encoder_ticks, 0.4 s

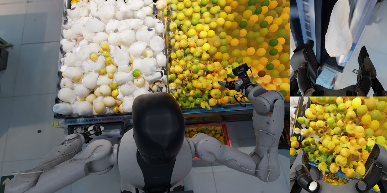R joints 24 27 14 -117 14 -18 63, 356 -451 322, 77 29 -57, 37 -93 2, 121. L joints 40 33 11 -137 81 -10 -12, 156 422 -10, 35 -6 -94, -92 -21 -33, 82. Camera 22 31 1172, 29 -2 -96, -9 -100 -1
2317,2351,2205,712,2208,1841,2762,121,2502,2420,2168,492,2970,1932,1914,82

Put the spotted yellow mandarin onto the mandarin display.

2317,2351,2205,712,2208,1841,2762,121,2486,2560,1818,444,2510,1666,1787,75
